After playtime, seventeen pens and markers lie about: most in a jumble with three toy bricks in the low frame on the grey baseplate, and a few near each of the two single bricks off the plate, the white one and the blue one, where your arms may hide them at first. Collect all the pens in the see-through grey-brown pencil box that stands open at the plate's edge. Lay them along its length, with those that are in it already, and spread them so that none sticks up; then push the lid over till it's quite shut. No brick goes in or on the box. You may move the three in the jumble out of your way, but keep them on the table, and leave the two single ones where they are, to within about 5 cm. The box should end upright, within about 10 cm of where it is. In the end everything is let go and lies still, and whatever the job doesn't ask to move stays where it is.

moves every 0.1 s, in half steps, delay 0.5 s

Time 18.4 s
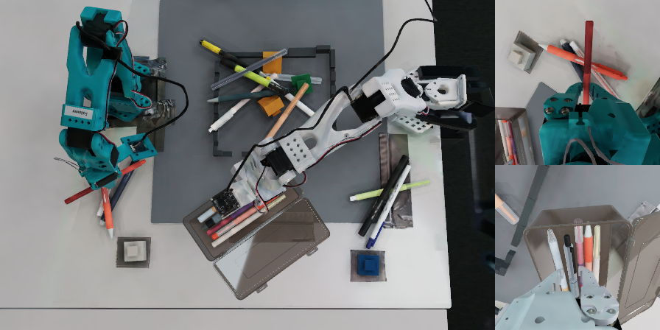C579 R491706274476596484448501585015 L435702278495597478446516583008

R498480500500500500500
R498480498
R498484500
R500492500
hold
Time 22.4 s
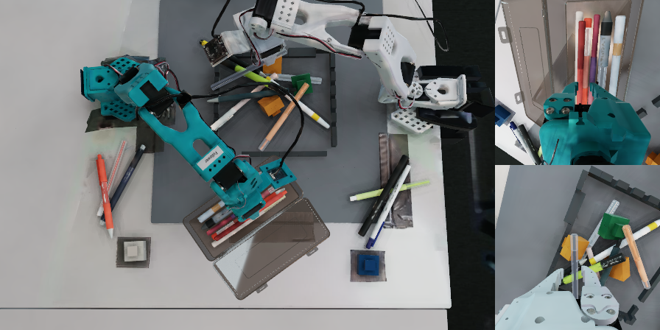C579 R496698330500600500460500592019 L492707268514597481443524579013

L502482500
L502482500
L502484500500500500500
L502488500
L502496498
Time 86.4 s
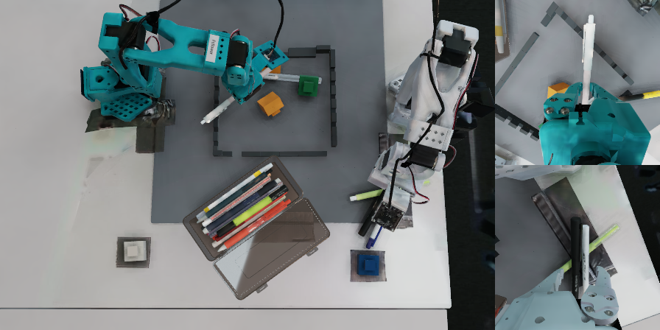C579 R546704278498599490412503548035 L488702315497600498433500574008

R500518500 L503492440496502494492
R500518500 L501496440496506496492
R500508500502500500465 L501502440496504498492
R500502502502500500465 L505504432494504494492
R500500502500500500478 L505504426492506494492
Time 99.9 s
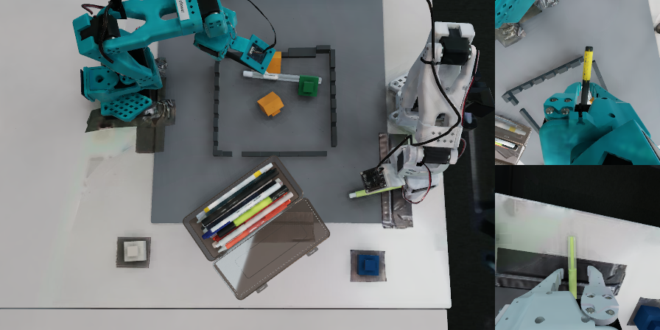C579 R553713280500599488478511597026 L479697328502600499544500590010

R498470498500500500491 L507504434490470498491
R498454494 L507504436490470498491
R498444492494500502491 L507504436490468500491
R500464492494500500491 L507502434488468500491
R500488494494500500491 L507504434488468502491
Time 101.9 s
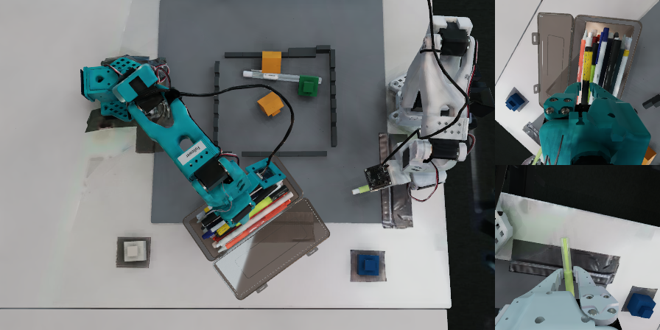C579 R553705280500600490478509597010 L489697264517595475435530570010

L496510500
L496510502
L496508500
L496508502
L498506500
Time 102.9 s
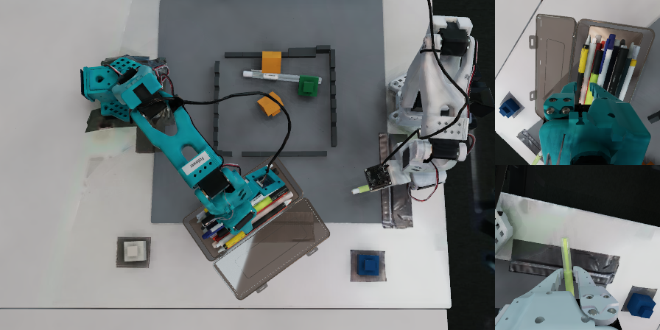C579 R553705280500600490478509597010 L489701262517595475433530568016

L502480498
L502480498
L500482500
L502484498500500500500
L502490500
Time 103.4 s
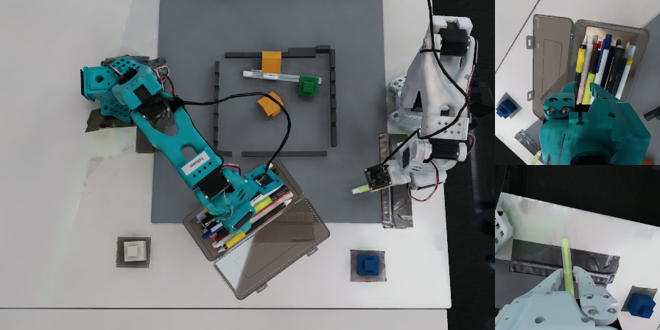C579 R553705280500600490478509597010 L488700263515596476433527569016

L502496498
hold
hold
hold
hold
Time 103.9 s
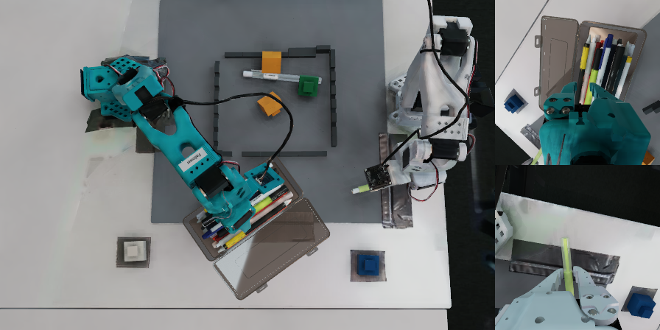C579 R553705280500600490478509597010 L489695262516596476433528569016

hold
hold
hold
R484476500498496502491 L510492524502504496500
R466452497498492504491 L517484548504510494500
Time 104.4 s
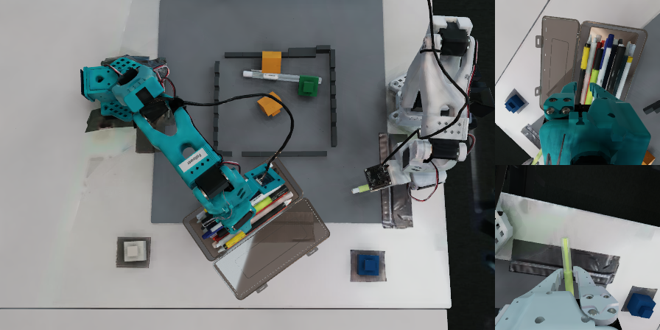C579 R553705280500600490478509597010 L489695262516596476433528569016

R458458495498494504491 L523486564508512492500
R460476497500494504491 L525492570508512492500
R460484499500494504491 L523496572508510494500
R476492502 L513496544504504496500
R474498500502498502491 L513496544506506496500
R460498497502494504491 L517498562510514496500
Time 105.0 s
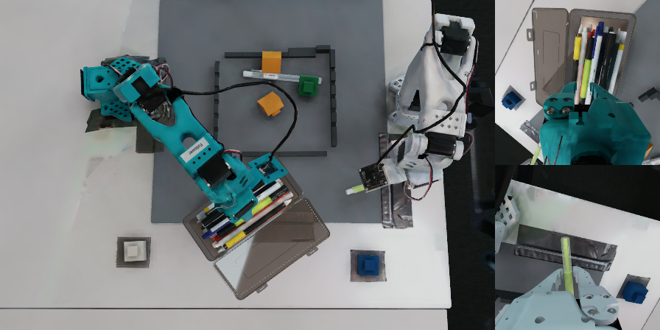C579 R549698280498599489473510596010 L490695268515597479437526573016

R452498497502496504491 L521498574510512496500
R470500500 L513498546506506498500
R464502497500496504491 L511498546506508498504
R446502495500490506491 L513500562510516500500
R436502497500492506491 L517500574512512502500
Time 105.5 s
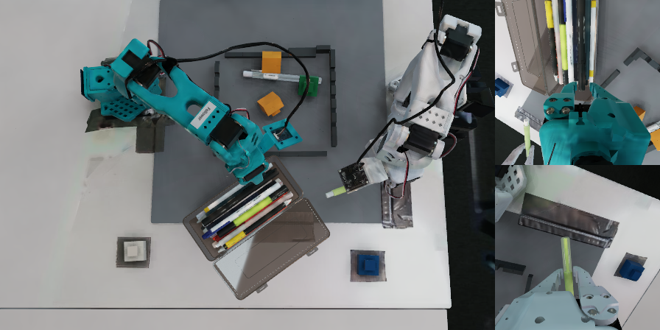C579 R539694279494599487467511594010 L495694285517597485448522582016

R464504499 L509500544506506502500
R460504499502496502491 L511500542506506500500
R438504497502490506491 L515500556508516502500
R432506499502492506491 L519500566508514502500
R432506499504492504491 L515506558506516504500
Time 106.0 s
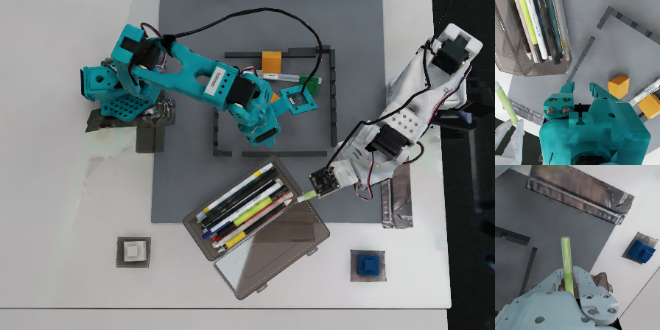C579 R528693278490599486461509592010 L498694297516598491457516589019

R430506499504492504491 L511510552506516504500
R436508501504492502491 L511510544504516504500
R436514501504492504491 L509512538504516504500
R432520499502492508491 L507516532504516504500
R438522501502492508491 L508516528502516506500
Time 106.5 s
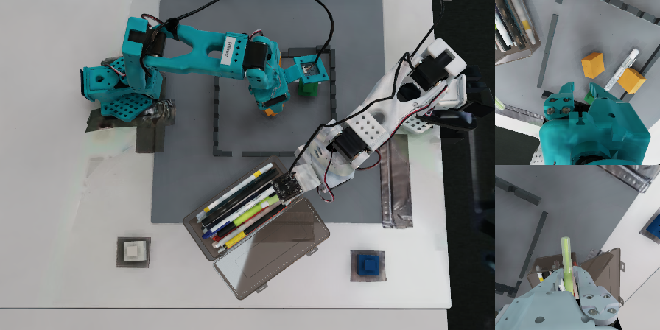C579 R513693277484598486454506588010 L501694311514599495468509594019

R464540501504496500491 L506516526502520506505
R486556502504500494491 L506520526502522506505
R496538502504500494491 L504514516500512504500
R502516504504498496514 L502512512500512504500
R502508502502498498506 L502514514500520506500
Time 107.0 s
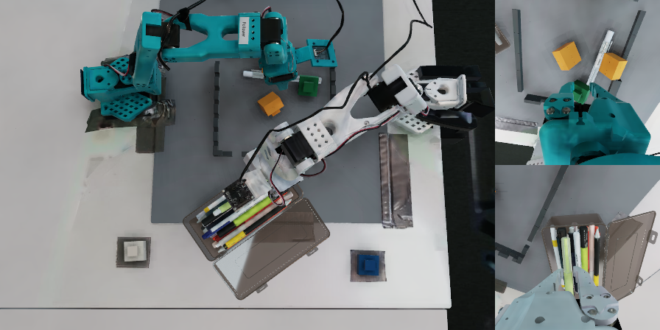C579 R495694276477596485446500584009 L504698320509600497484504599019

R502506502 L502516514500520506500
R502506502 L502514512500520506500
R502496502500500500500 L500506508500510502500
R502484500 L500502506
R500482500498500502500 L500500504
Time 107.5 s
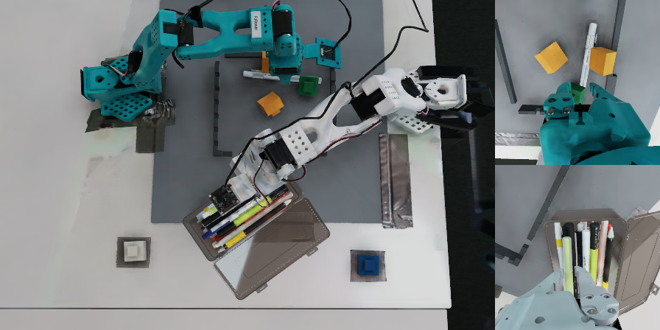C579 R492700276479597487445500583014 L505701324504600498500502600024

R498482500 L498500504
R500482500498500504500
R498482500 L500500504
R498482498496500506500
R498482500496500506500
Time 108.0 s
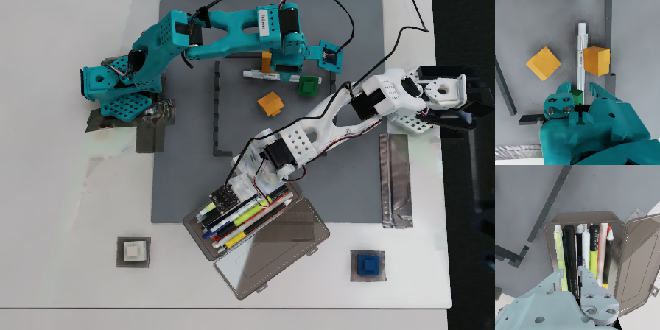C579 R492700277480597487445500583015 L505704326500600497510503599024

R500488500
hold
hold
hold
R528494496496508498500 L500524500500502502500
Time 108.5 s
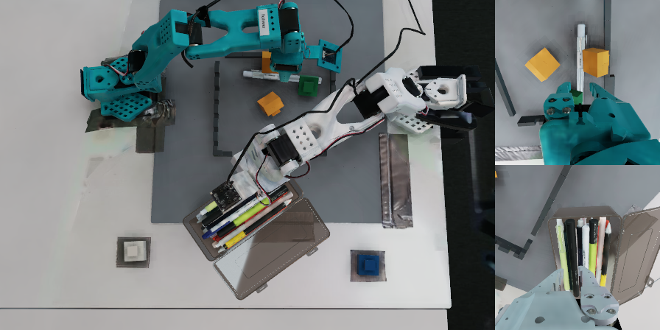C579 R492696277477596485445499583015 L505704326499600497510503599024

R556492495492518496500 L502546500500502504500
R570490495490518496500 L498544498
R572488495492514496500 L496538498
R572488495492514494500 L496534500
R572490497492518492500 L494522498500502504476
R572490499492518492500 L494510498500500504476
R562492499492514492500 L496504500500500502487
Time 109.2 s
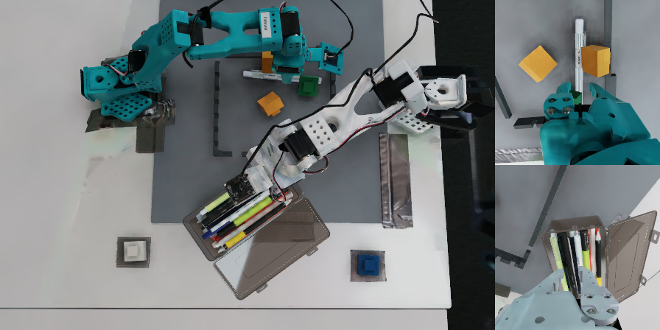C579 R501694277478596484453504588015 L506709326501600497511503599024

R560492499492520492500 L498504500500500502489
R562492499492526488500 L498504500500500502489
R556492499492524488500 L498488500500500502489
R548494499492524488500 L498472500500500500490
R538496501496522490504 L500462500
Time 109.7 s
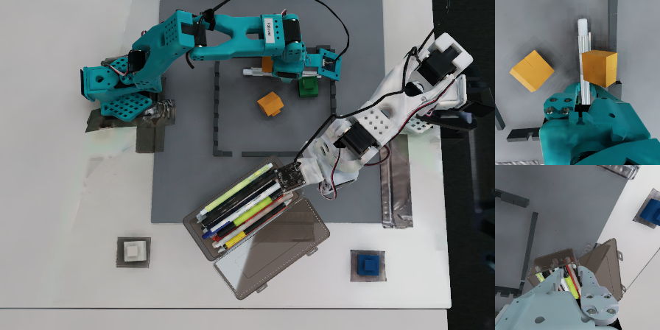C579 R519691277481596480468513594015 L506713326500600497512503599011

R524498500498516492505 L504460500
R518500500498512494500 L506464500500500492490
R516500500498510496500 L506472500500500494490
R510500500498506498500 L504480500
R510500500500510496500 L504490500
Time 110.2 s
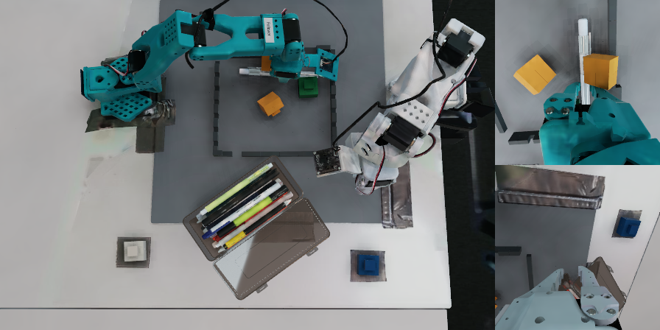C579 R531690277485596477491522597016 L504712326496600497512504599011

R516500500498518492500 L502494498
R518500500498516492500 L502494500
R516498500498516494500 L504496500
R516498502498520492500 L504496500
R512500502500512494500 L502496500
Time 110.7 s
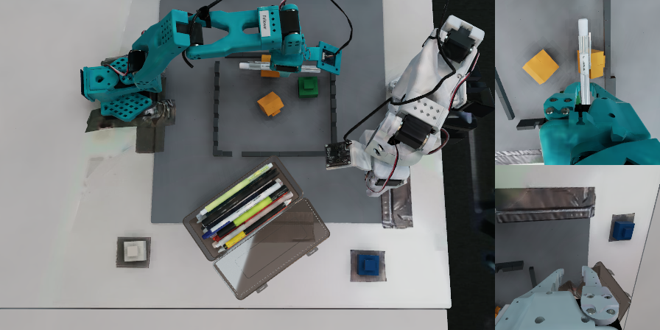C579 R535689277487596476502524597019 L505706326498600497512503599011

R506502500
R504502500
hold
hold
hold
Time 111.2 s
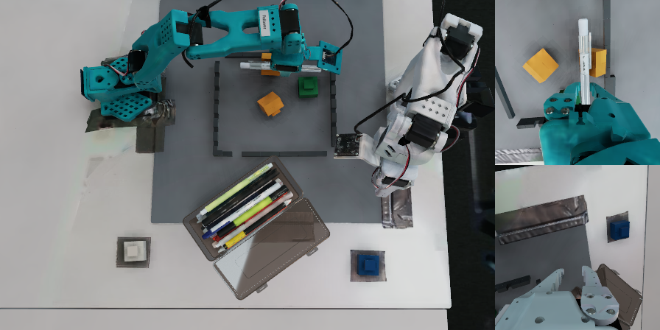C579 R538689277489596476518526595019 L505705326499600497512503599011

hold
hold
L492480478500488500490
L487462456500476498490
L485466440500476496490
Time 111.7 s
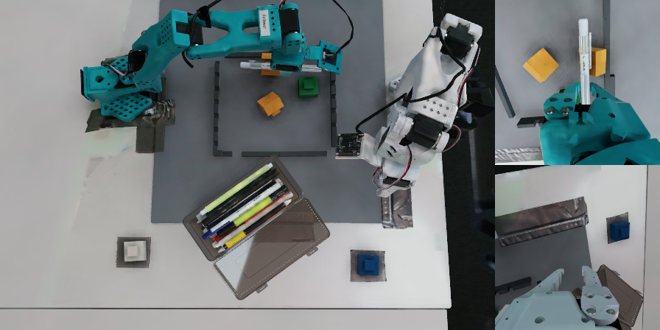C579 R538689277489596476518526595019 L505705326500600497512503599011

L481482432498478498490
L483488438498482496490
L481494438498482496490
L479498434496478496490
L481502438496482498490
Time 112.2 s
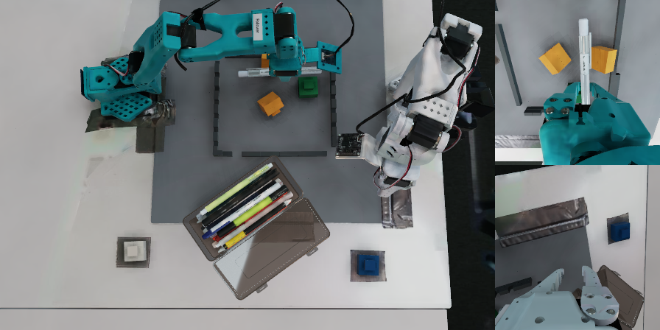C579 R538689277489596476518526595019 L504700321503600497500503600011

L481500438496482498490
L479502434494480498490
L479502440494484500490
L479502442496482502490
L479502434494480502490
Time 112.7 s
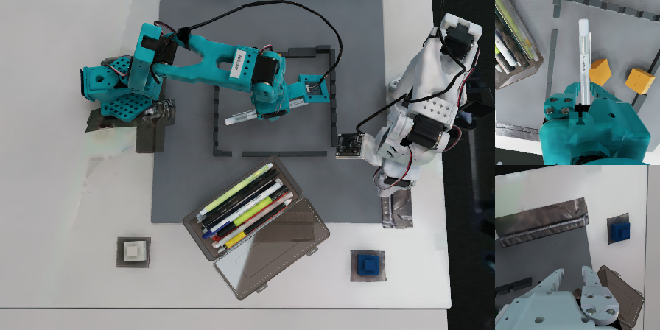C579 R538689277489596476518526595019 L499697303506600495478506597011

L479504434494482500490
L479512436494484502490
L479514434494484504490
L481514440496484504490
L487528464498492502490
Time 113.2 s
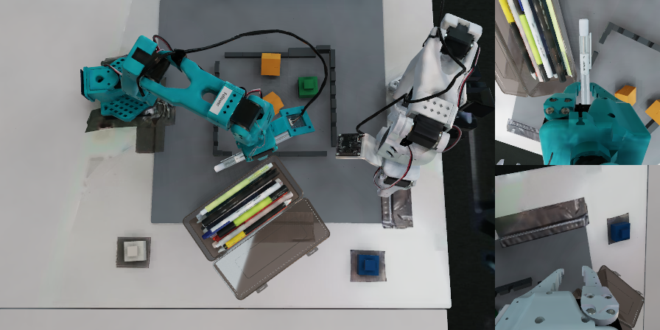C579 R538689277489596476518526595019 L495697288508599492461511591011

L492542486
L494538496
L494522500502498504514
L494510502502498504506
L496508502
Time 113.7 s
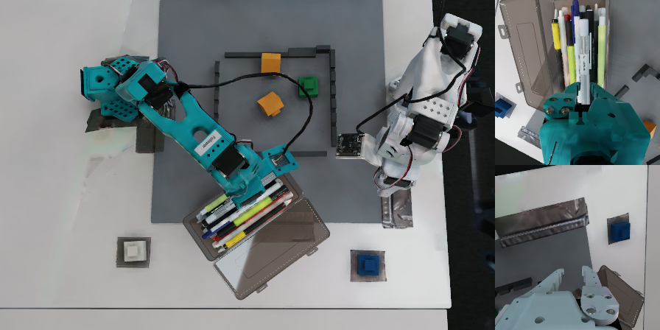C579 R538689277489596476518526595019 L491699271510598485448518583011

L496506500
L496506500
L496506500
L498506500
L498478502
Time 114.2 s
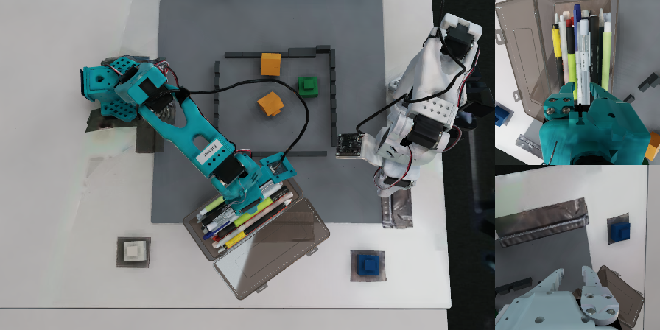C579 R538689277489596476518526595019 L491703271510599486447517583018

L496450502
L502462498
L504486498
L502496500
L500496498
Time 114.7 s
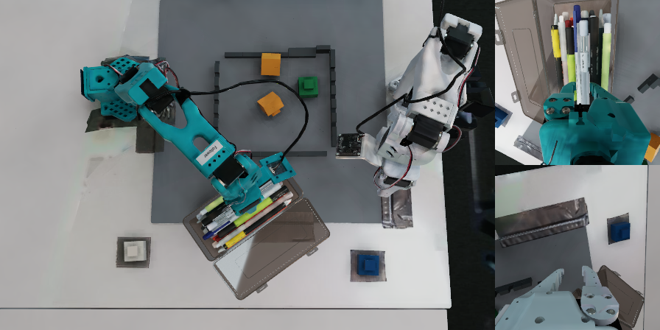C579 R538689277489596476518526595019 L490703271508599487447515583017

hold
L502496500
hold
hold
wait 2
R476504488488508506519 L484474502500504500505
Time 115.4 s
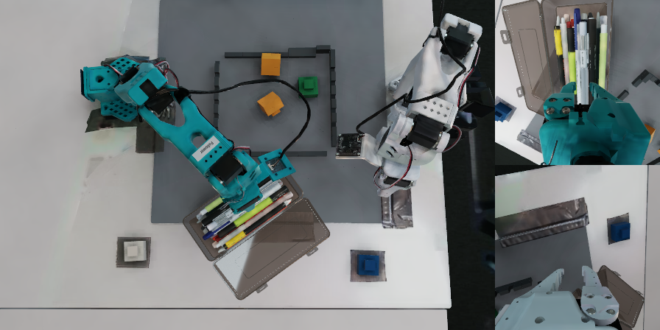C579 R538689277489596476518526595019 L490698271508599487447515583017

R452508477476514514519 L470450506500508498505
R452512481478516514530 L454450505496512496508
R464512485480512512521 L440464509496510498505
R470512488482510510512 L436474511498510500500
R474514490480512510521 L436484511498512500506
R476514490478512512519 L432494513498512500505
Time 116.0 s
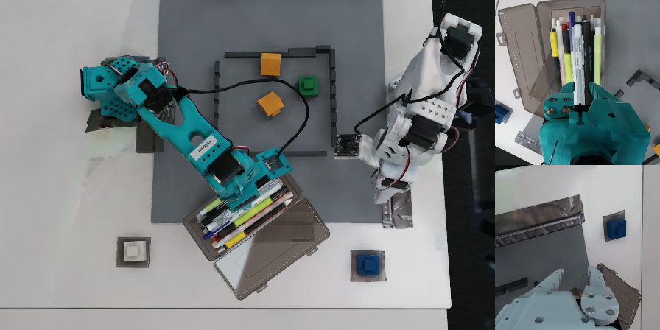C579 R534689274484594468522535591036 L487694272507599488449513585021

R482512494480510508512 L442498511498512500500
R484512494476512510522 L446500509498514500506
R482514492472514512520 L444502511498516502506
R488508498482510506512 L464500507500510500500
R490508500482510506521 L470502506500510500505
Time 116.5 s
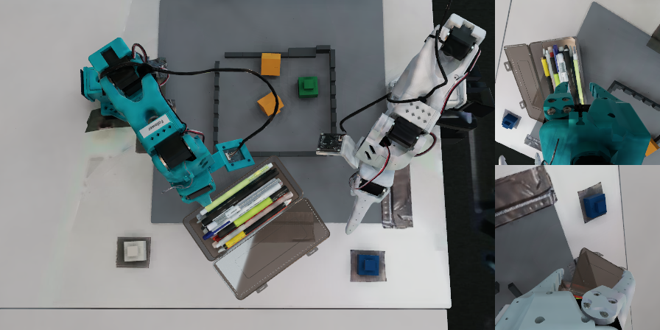C579 R527694271472585454526552581072 L470687275506599485457516589030

R488508496472512510519 L466504507500514500505
R492508500482508506513 L474502506500512500500
R492508498482508506500 L480502504498510500506
R492508498476510506500 L478504506500512500505
R496512502484508504500 L480504504500510500500
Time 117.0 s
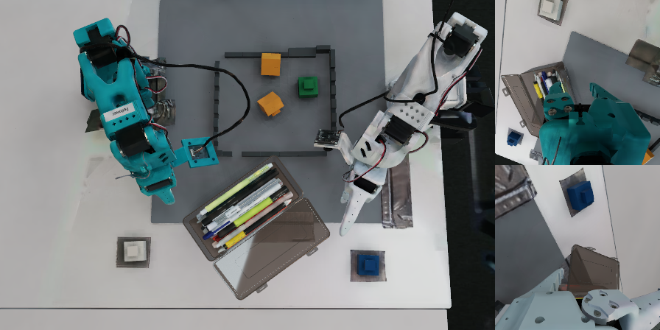C579 R524697269462572442529569566099 L459687277504599484467516593037

R494512502484506504500 L484504504500510500500
R494512502480508504500 L486504504500512500500
R494512502480508502500 L486504504500512500500
R498508502492504500500 L486506504500514498500
R498506504 L486510502498516498500
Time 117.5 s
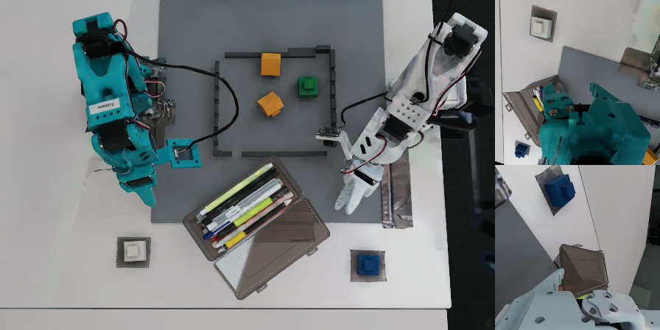C579 R523698268454557431529582549112 L453687278502599483477517596044

R498502502 L492506502500510498500
R498502502 L498502502
hold
hold
R498518502
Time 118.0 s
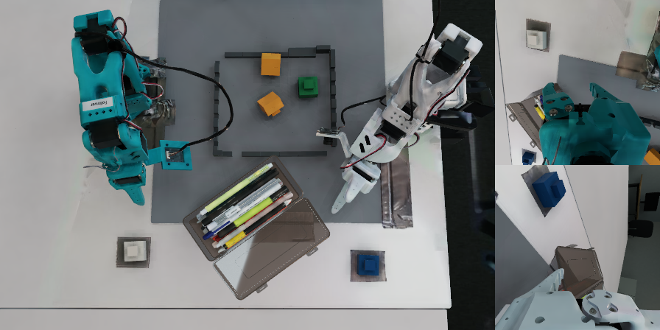C579 R522700267450545426528589535112 L450689278501599483486517598044

R496536500
R484540492502504498500
R472530482500506500500
R464514475500506500500
R460504471502506500500
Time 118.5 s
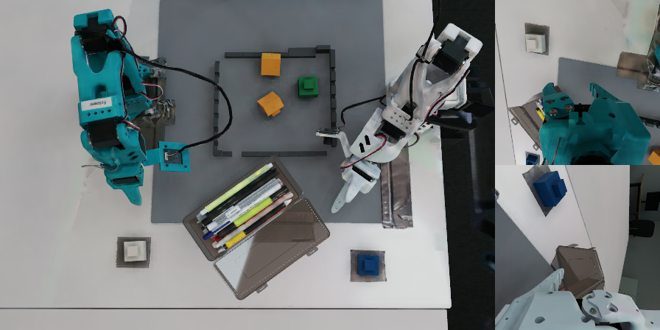C579 R522701268450544426528590535112 L449689278501599483488517598044

R479480468500498500500
R499460468500492502500
R504442472500492502500
R504436478500492500500
R496432488500498502500
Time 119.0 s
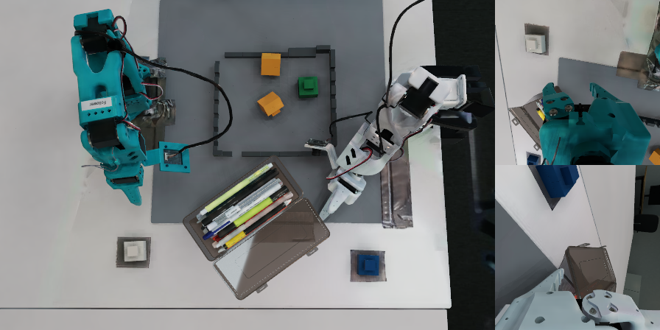C579 R515708263447546429531589535112 L449689278501599483489517598044

R490432492498502502500
R482434502498506500500
R476438510500510500500
R470446519502514498500
R468450523502518498500
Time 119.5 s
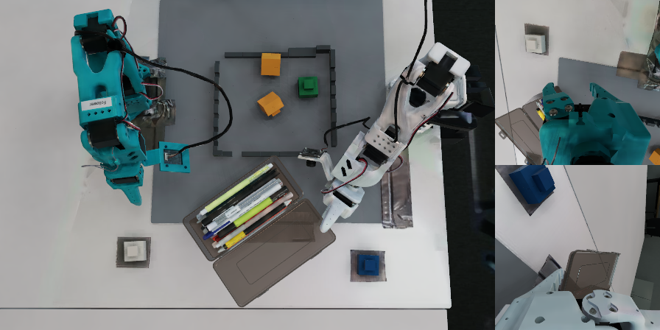C579 R516699260453556432535583544112 L449689278501599483489517598044

R464462527502520498500
R461472531502522498500
R459486535504522496500
R459494535504522494500
R459504533506522492500
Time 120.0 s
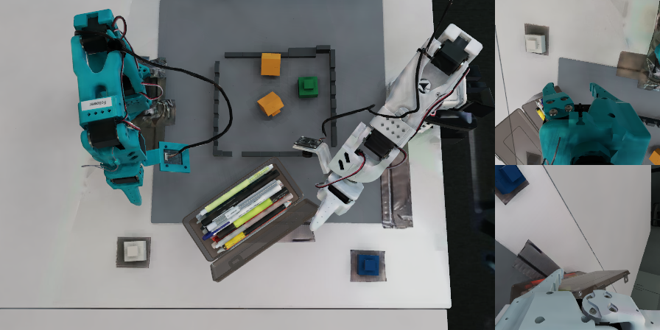C579 R511687263450562439542579545112 L449689278501599483489517598044

R460514529506520490500
R460522527506518490500
R462526527506518490500
R468528523506514492500
R472526520504512494500
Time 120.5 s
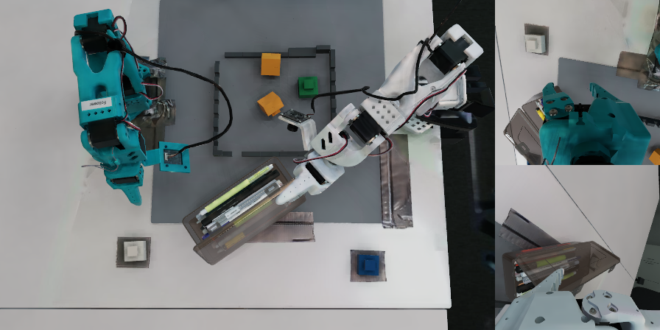C579 R501683272442566452553575539112 L449689278501599483489517598044

R484516512502508496500
R488514506
R488516506500504500500
R492518508
R494514504500502498500
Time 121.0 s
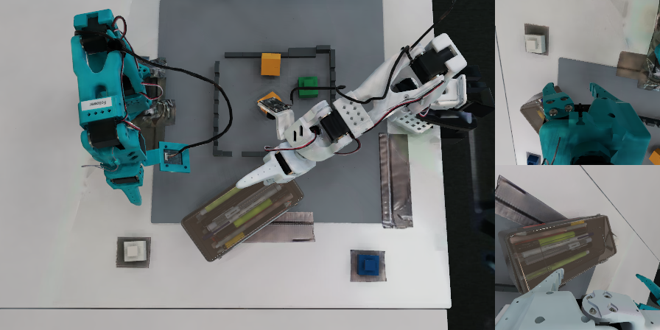C579 R493691278443574465566567535112 L449689278501599483489517598044

R496516502
R496516504500502498500
R498510504
R498510502
R498512502
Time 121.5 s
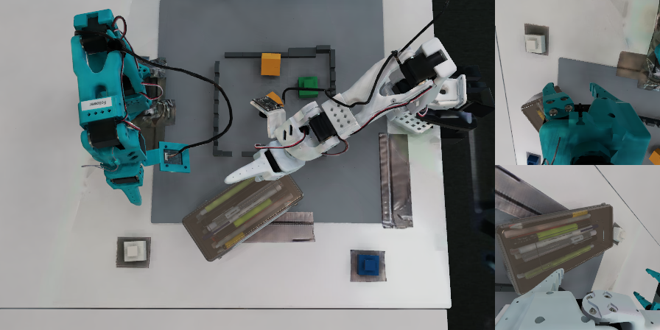C579 R490694279442574467567567533112 L449689278501599483489517598044

R498510502
R500508502
R502508502
R502508502
R500508502
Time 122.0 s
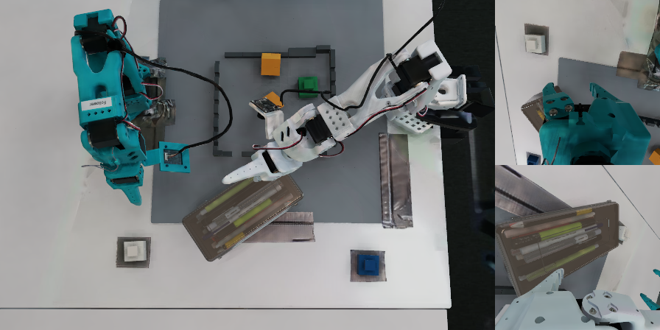C579 R490696280442574467567567532112 L449689278501599483489517598044

R500508504
R502508502
R502506502
R502504502
hold
R500504502
hold
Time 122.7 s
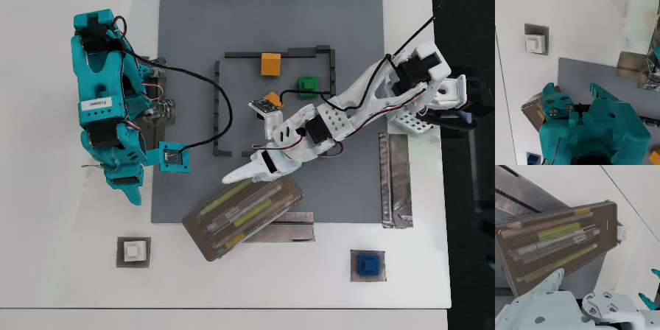C579 R489696279441574467566568532112 L449689278501599483489517598044

R508472504504500494500
R516440508506500490500
R530434516506500492500
R540438521504500494500
R540448521504500494500
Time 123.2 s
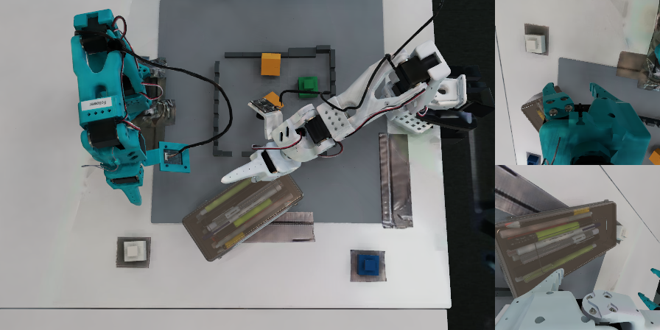C579 R489696279441573467566568532112 L449689278501599483489517598044

R526458512502500498500
R522464510500498500500
R522468508500498500500
R518470508500500502500
R514472504498498502500
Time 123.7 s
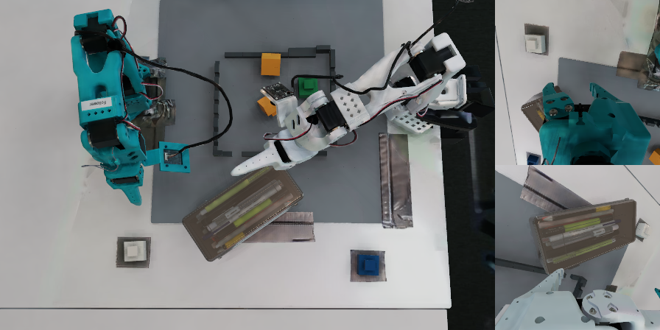C579 R500690286458588477579548539112 L449689278501599483489517598044

R510474504498498504500
R508476502498500506500
R510478502498498504500
R508476502
R508476502498500506500
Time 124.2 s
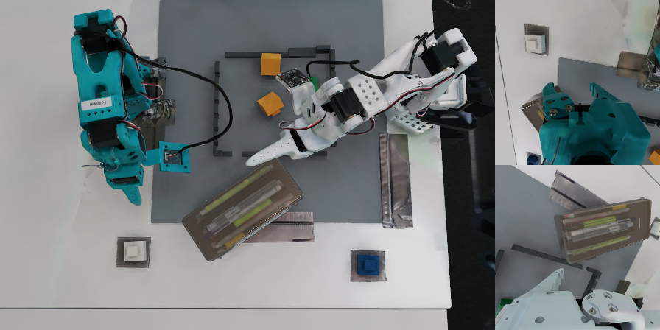C579 R506687289466592481583539541112 L449689278501599483489517598044

R506478500496500506500
R500480498496498510500
R498482496496498510500
R498484496496498508500
R498484496496498508500
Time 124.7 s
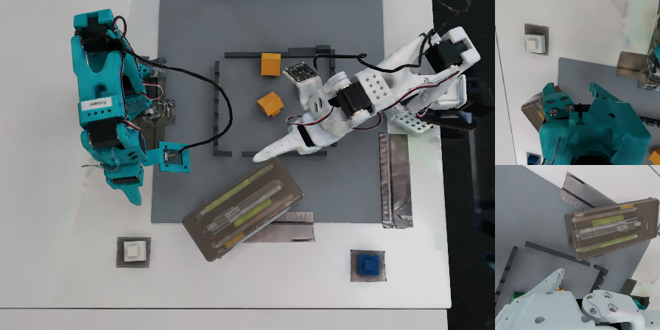C579 R509685291469594483584535541112 L449689278501599483489517598044

R498484496496498508500
R498490498498498506500
R498494500
hold
hold
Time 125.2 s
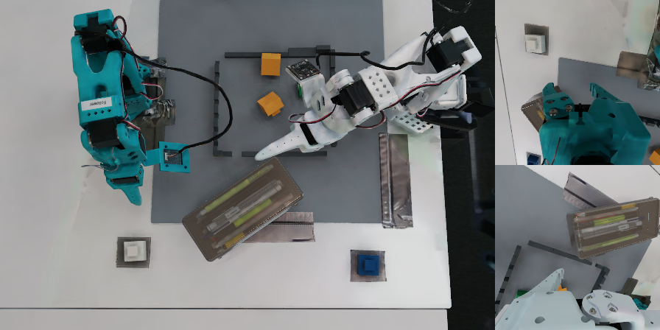C579 R509684291468593483584536541112 L449689278501599483489517598044

hold
hold
hold
hold
hold
